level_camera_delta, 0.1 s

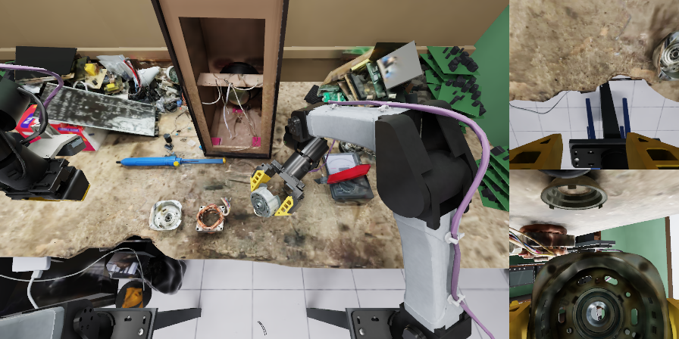R 28 476 210, -66 45 -60, 66 -2 -75, 75. L -365 376 176, 0 100 -1, 100 0 0, 37. Camera 556, 0 85 53, 100 0 0

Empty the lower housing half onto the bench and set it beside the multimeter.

R505498500506500493459 L500500500500500500501
